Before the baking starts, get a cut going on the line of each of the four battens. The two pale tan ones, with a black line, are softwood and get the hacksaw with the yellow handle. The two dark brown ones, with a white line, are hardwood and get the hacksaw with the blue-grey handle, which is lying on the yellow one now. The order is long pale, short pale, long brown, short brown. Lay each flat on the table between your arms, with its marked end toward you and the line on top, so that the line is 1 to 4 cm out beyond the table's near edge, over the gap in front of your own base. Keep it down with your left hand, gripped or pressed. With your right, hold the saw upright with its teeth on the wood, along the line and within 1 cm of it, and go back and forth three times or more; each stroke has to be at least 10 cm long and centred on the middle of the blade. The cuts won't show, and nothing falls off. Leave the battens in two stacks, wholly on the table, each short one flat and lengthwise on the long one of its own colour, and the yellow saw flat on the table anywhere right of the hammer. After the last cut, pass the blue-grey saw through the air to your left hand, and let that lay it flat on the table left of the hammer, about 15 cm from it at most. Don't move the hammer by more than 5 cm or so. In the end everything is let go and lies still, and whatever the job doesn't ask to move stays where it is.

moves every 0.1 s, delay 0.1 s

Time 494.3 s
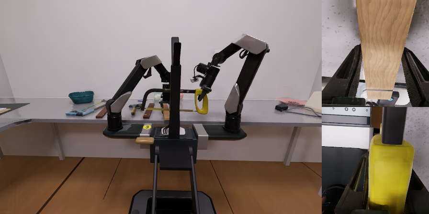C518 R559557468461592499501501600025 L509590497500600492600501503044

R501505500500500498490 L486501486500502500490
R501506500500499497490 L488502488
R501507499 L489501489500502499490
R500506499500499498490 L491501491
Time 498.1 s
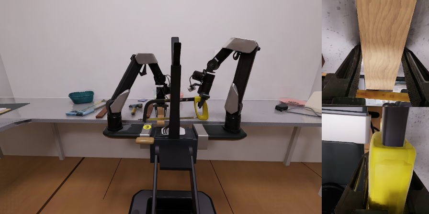C518 R561568468476597500500500600025 L501593490501600493600499500044

L499501498
L500501498
L500502498
L500502498
R489500502500500500504 L499501499
R477500504 L499501498
R465500504
R458500503
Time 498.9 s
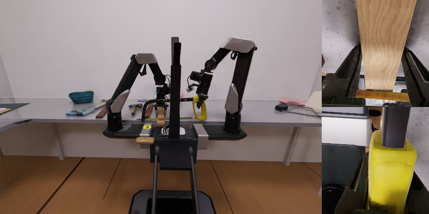C518 R556568469479598499501501600025 L501593490501600493600499500044

R455500502
R455500501
R455500501
R456501500
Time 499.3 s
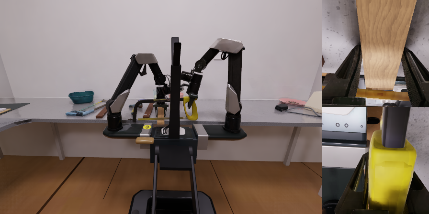C518 R541569469478598500501501600025 L501593490501600493600499500044

R460501500
R464501500
R488500500
R511500500
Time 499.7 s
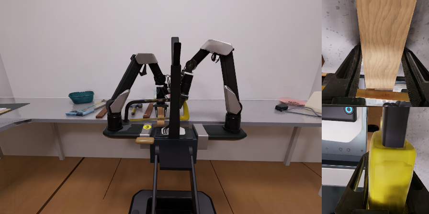C518 R529569469478598500500500600025 L501593490501600493600499499044

R529498500
R537496500
R538494502
R537494503
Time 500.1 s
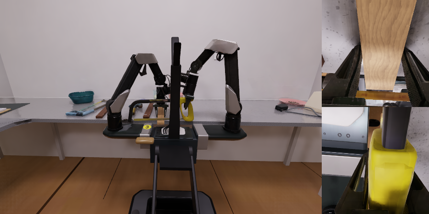C518 R543570468480598498498502600025 L501593490501600493600499499044

R536494503
R536494503501502502500
R532494503
R528494503501502503500
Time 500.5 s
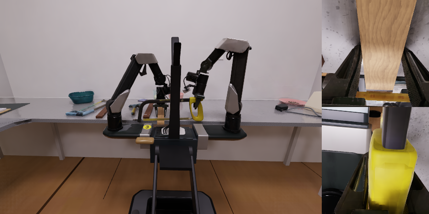C518 R556569468480598498498502600025 L501593490501600493600499499044

R505495503501502503500
R483496503502502502500
R464498504
R456499503
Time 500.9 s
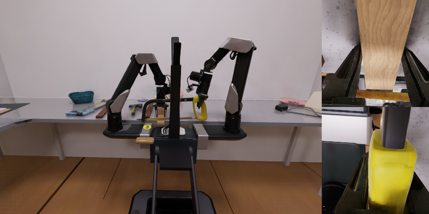C518 R558568469480598499501502600025 L501593490501600493600499499044

R455500502
R455501501
R455501500
R455501500
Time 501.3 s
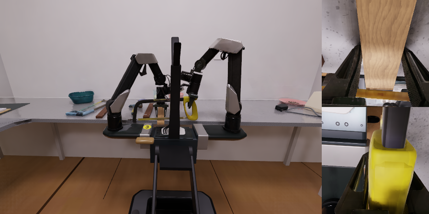C518 R543568469480598499501501600025 L501593490501600493600499499044

R460501500
R464501500
R489500500
R511500500
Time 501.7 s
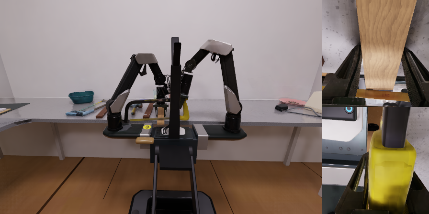C518 R530569469479598499500500600025 L501593489501600493600499499044

R529498500
R537496501
R538494502
R537494502501502502500
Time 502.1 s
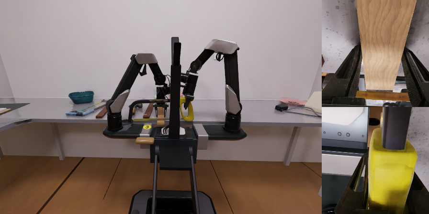C518 R541570468481598498498501600025 L501593489501600493600499499044

R536494503501502503500
R536494503501502503500
R533494503501502503500
R528494503501502503500
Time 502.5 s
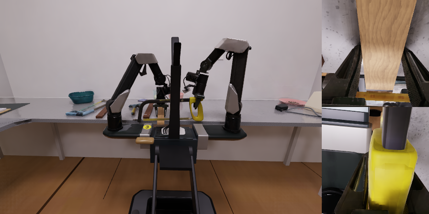C518 R556569468481598498498502600025 L501593489501600493600499499044

R504496503501502502500
R482497504502502502500
R464498504502500502500
R457499503
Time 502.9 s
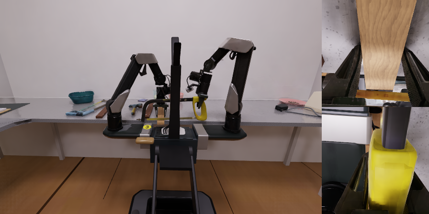C518 R558568469481598498501502600025 L501593489501600493600499499044

R455500501
R455501501
R455500501
R456501501
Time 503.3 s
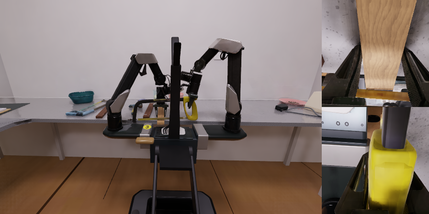C518 R543569469480598499501501600025 L501593489501600493600499499044

R460501500
R464501499
R489501499
R511500500
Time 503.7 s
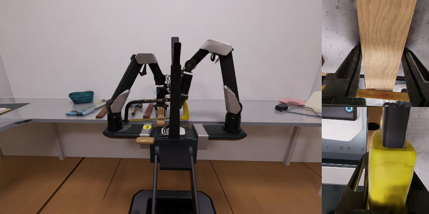C518 R530569469480598499500501600025 L501593489501600493600499499044

R529498500
R537496501
R538495502
R537494503501502503500
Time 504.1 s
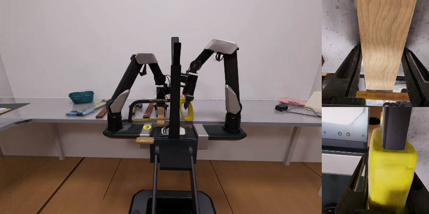C518 R541570468481598498498502600025 L501593489501600493600499499044

R536494503501502503500
R536493503502502503500
R532494503502502503500
R528494503501502503500
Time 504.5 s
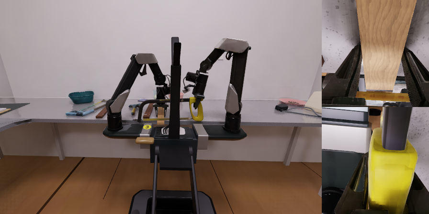C518 R557569468481598498498502600025 L501593489501600493600499499044

R504496503501502503500
R482497504502502502500
R464498504
R456499503
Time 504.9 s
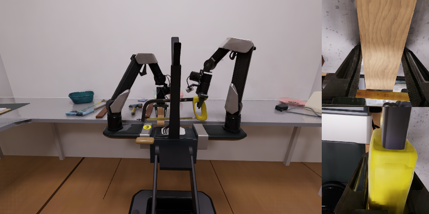C518 R558568469481598499501502600025 L501593489501600493600499499044

R455500501
R456500501
R455500501
R456501500
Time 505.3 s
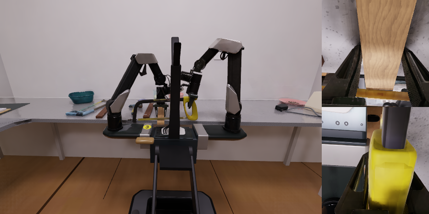C518 R541568469481598500501501600025 L501593489501600493600499499044

R460501500
R464501499
R488501500
R511500500
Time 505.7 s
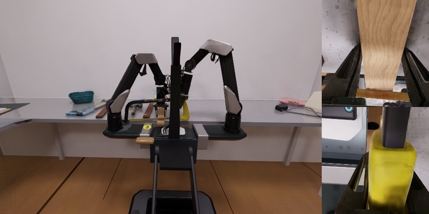C518 R530569469480598499500500600025 L501593489501600493600499499044

R530498500
R537496501
R537495502
R535494502501502503500
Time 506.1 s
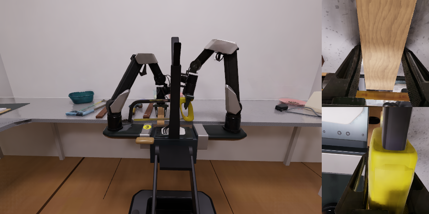C518 R541570468482598498498501600025 L501593489501600493600499499044

R531494503501502503500
R524494503501502503500
R519495503501502503500
R515495503501501503500
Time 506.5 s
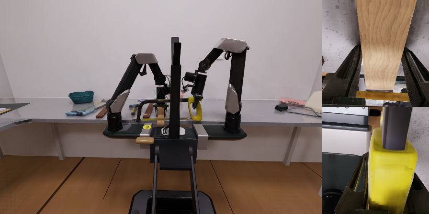C518 R553569468482598498499502600025 L501593489501600493600499499044

R512496503
R508496503
R506497502
R506497502
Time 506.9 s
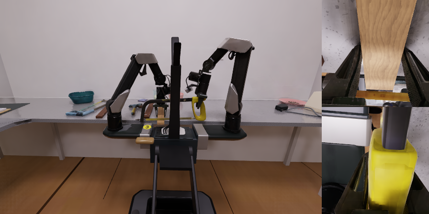C518 R559569469481598498499502600025 L501593489501600493600499499044

R506497502
R506497502
R505497502
R502497502
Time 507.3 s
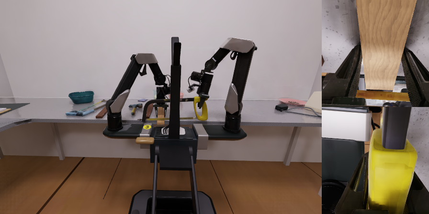C518 R561569469480598498499502600025 L501593489501600493600499499044

R499497502
R498498502
R497498502
R498498502
R498498502
R498498502
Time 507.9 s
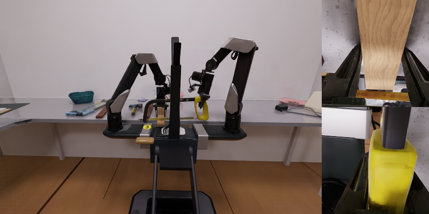C518 R562568469480598498499502600025 L501593489501600493600499499044

R498499501
R498499501
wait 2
R498493501501500502490
R498486500500500504490
R497475499500500508490
R497468498500501510490
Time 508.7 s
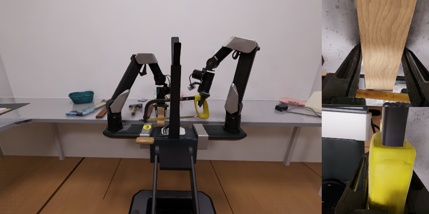C518 R561564469475597498499502600025 L501593489501600493600499499044

R496464498501501513490 L502498502
R494462500502501515490 L504494504
R496469500502501512490 L512491511
R497476500501501510490 L519488518501501499490
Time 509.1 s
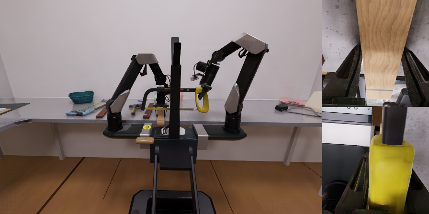C518 R559553468462592498500502600025 L501592489499600491600501499044

R498487500501500506490 L527490526502501498490
R499494501 L530492530502501498490
L531495531
L528496529502500498490
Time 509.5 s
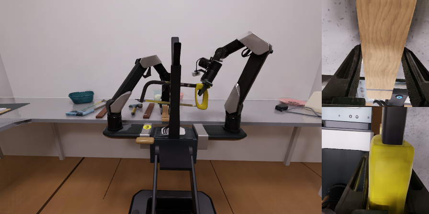C518 R559548468456590499500501600025 L512591498498600490600501497044

L521495522503500498490
L517495519503500498490
L515495517
L514495517502501498490
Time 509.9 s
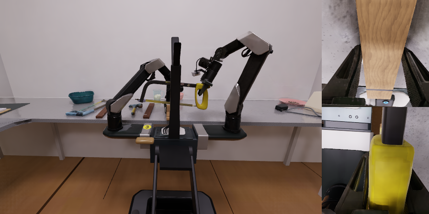C518 R559548468456590499500501600025 L518591503498600490600501496044

L511495515
L507495512
L506496510502499498490
L505497509
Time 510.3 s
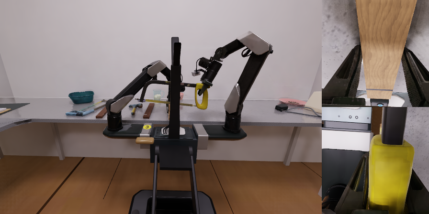C518 R559548468455589499500501600025 L521592506498600490600501495044

L506498510
L506498510
L504499508
L502500506
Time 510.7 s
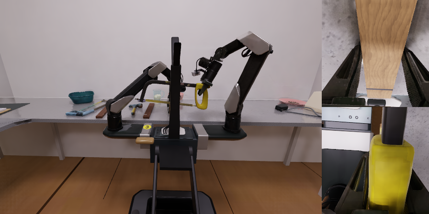C518 R559548468455589499500501600025 L523593507499600490600501496044

L501500506502500499522
L502499506502500499522
L502499506502500499518
L501496505
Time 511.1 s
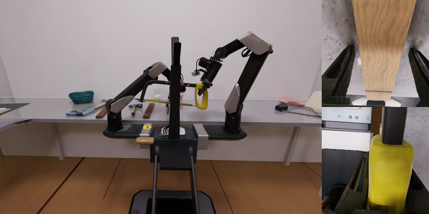C518 R559548468455589499500501600025 L523594508499600491600500496063

L500496505
L500496505
L500496504
L501496503
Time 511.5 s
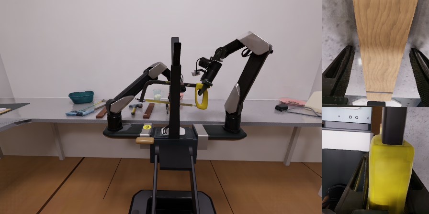C518 R559548468455589499500501600025 L523594508499600491600501495064

L500498502
hold
hold
hold
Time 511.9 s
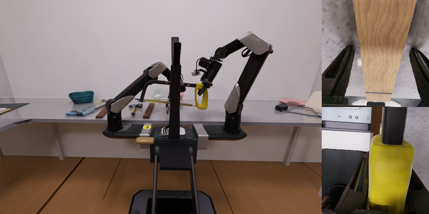C518 R559548468455589499500501600025 L523593509499600492600500496064

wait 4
L500494500
L499489501
L494482501500500500506
L488478502501499499506
L478478502
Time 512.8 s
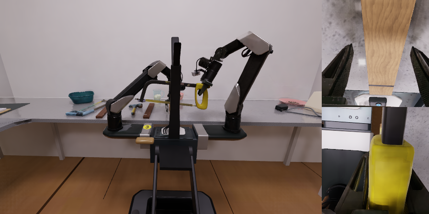C518 R559548468455589499500501600025 L521588509500600492600500496070

L471481502
L466487502499498501500
L464491502499497501500
L462494502
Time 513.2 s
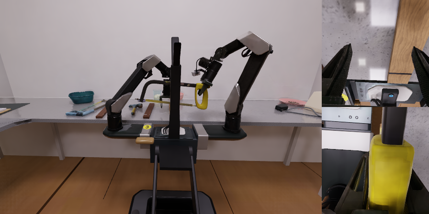C518 R559548468455589499500501600025 L509582510500600492600500497070

L461496501500498500500
L461497501500497500500
L461498501500497500500
L462498501
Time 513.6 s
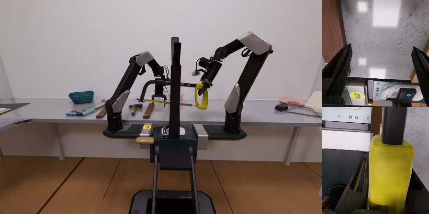C518 R559548468455589499500501600025 L494581511500600493600500499070

L462498501499497500500
L462498501499497500500
L462498502500497500500
L462498501500497500500
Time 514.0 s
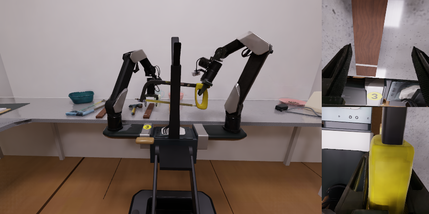C518 R559548468455589499500501600025 L481581511500600492600500501070

L462497501500497500500
L462496502499497500500
L463496502500497500500
L463496502500496500500
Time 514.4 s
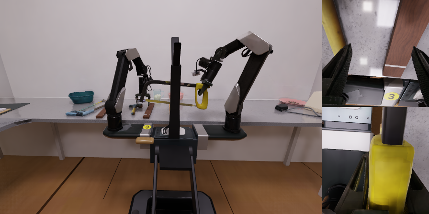C518 R559548468455589499500501600025 L465579512500600492600501503070

L463495501500496500500
L463495502500497499500
L463495501500497499500
L462495501499496500500
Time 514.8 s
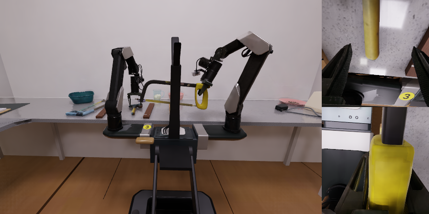C518 R559548468455589499500501600025 L450577513500600493600500506070

L463494502499496500500
L463495502500497500500
L463494503500497500500
L464494502500496500500
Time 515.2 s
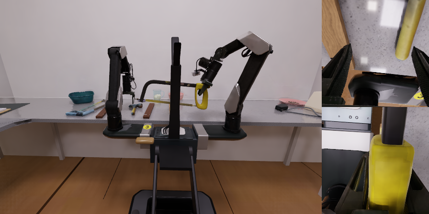C518 R559548468455589499500501600025 L436576513500600492600501508070

L468495502500496499500
L477497502
L481498502
L484498501
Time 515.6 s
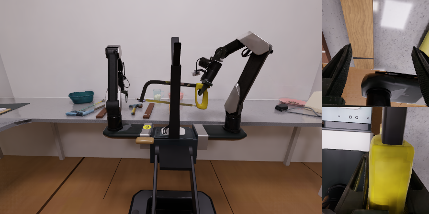C518 R559548468455589499500501600025 L426574514500600492599500510070

L486498501500498500500
L489499501
L491500501
L494501500
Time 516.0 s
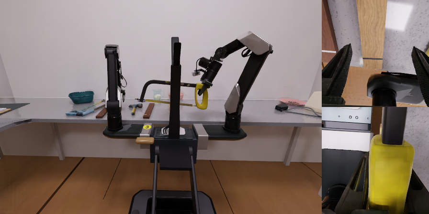C518 R559548468455589499500501600025 L421573514500600493599501511070

L495501500
L494500500
L493500501
L493501501
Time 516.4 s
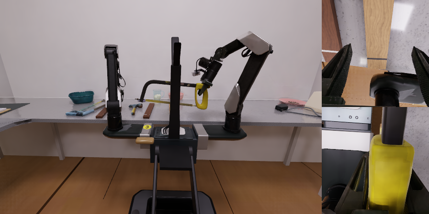C518 R559548468455589499500501600025 L419572514500600493599501511070

L496501500
L498501500
hold
hold
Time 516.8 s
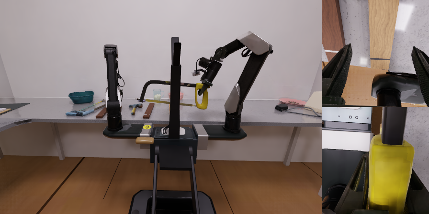C518 R559548468455589499500501600025 L417572514500600493599501512070

hold
hold
hold
hold
hold
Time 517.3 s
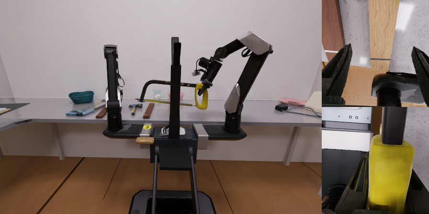C518 R559548468455589499500501600025 L417573514500600493599500512070

L501507499
L501513498
L501524495
L501529494
L502523494
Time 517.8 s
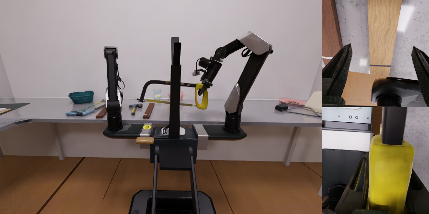C518 R559548468455589499500501600025 L417578514500600494599500512070

L501519496
L501517498
L501517497
L501514497
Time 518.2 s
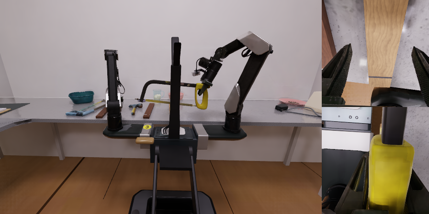C518 R559548468455589499500501600025 L417586513500600493599500512070

L501511498
L501507499
L501506499
L500507499
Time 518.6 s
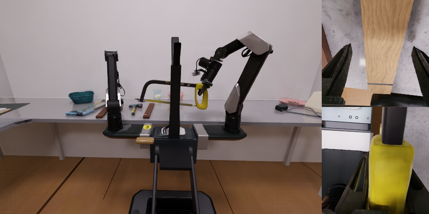C518 R559548468455589499500501600025 L417589513501600493599500512070

L500508499
L501509498
L501506499
L501503499499500500460
